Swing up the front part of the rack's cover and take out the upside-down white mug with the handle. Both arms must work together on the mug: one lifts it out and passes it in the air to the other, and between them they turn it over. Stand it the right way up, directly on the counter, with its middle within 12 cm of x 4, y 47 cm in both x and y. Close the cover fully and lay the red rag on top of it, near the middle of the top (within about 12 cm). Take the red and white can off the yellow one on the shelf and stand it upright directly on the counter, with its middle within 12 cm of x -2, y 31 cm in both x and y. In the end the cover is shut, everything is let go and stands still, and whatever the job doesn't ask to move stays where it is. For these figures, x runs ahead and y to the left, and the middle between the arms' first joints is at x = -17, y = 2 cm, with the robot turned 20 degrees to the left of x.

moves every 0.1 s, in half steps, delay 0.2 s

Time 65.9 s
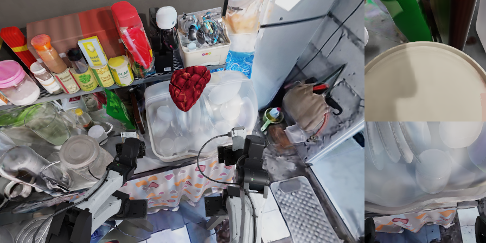C558 R543690343484565574598502519090 L434731364483560578599509515076

L507470544537498487490
L505472538533498488490
L503478527526498491490
L504482519522498492490
L503486515518498493490
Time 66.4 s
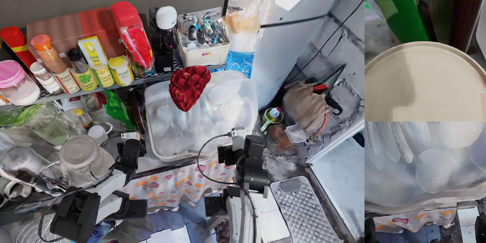C558 R543690343484565574598502519090 L435732368484553583599504516076

L502492511515498495490
L500498508513498495490
L499502504511498496490
L498502502507498495490
hold
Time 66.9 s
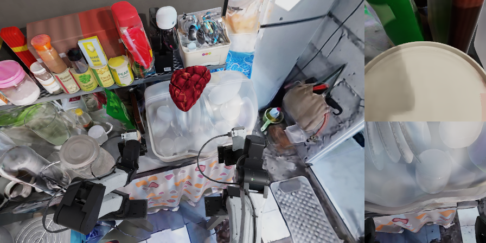C558 R543690343484565574598502519090 L436732370485548586599502516076

L499502496
L499502496
L499502496
L498502498
hold
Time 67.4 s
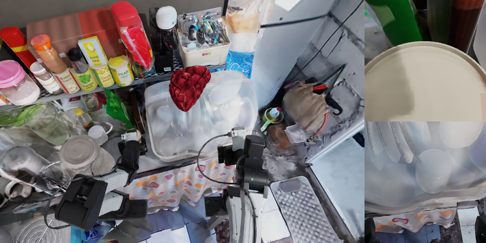C558 R543690343484565574598502519090 L436733370485547587599501517076

hold
hold
L498500498500500500521
L500500500500500500521
L501466494496500499519
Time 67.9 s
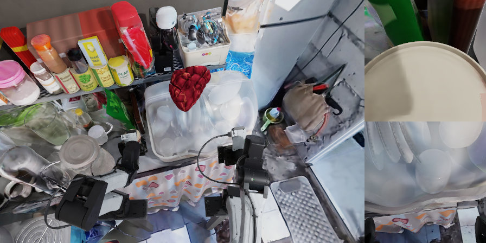C558 R543690343484565574598502519090 L436733370485547587599500517086

L502430488494500499500
L505396485490500498500
L506394481484500499500
L505414464467500502500
L506424452456502504500
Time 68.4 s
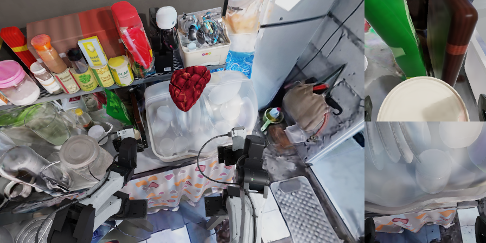C558 R543690343484565574598502519090 L436712371486542589598496517095

L505412446453500503500
L504400442455500501500
L504400438453500501500
L503404433453500501500
L499452443459500502500
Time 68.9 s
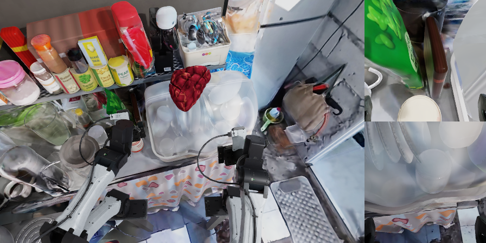C558 R543690343484565574598502519090 L438687366487554583598496517095

L497498453467502504500
L494534460473502505500
L498524471483502503500
L500512482490502500500
L501506486494500499500
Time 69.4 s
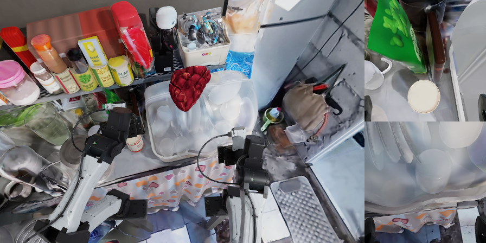C558 R543690343484565574598502519090 L438681361487567573598500518095

L502502490
L501496494
L502494498
L502492500
L502490500
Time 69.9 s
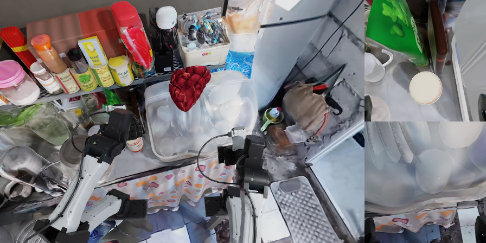C558 R543690343484565574598502519090 L438683359487570571598501518095

L500490502
L500492502
L500496502
hold
hold
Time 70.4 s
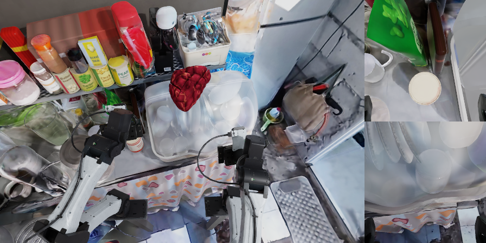C558 R543690343484565574598502519090 L438682359487569571598500518095

hold
hold
hold
hold
hold
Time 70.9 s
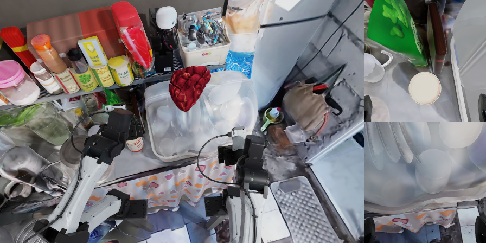C558 R543690343484565574598502519090 L438682359487569571598500518095

hold
hold
hold
hold
hold
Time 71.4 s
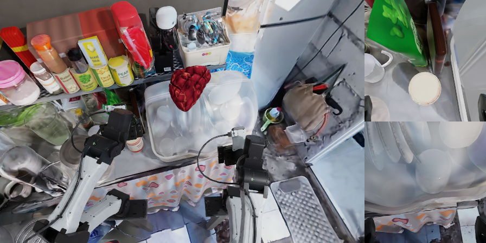C558 R543690343484565574598502519090 L438682359487569571598500518095

done
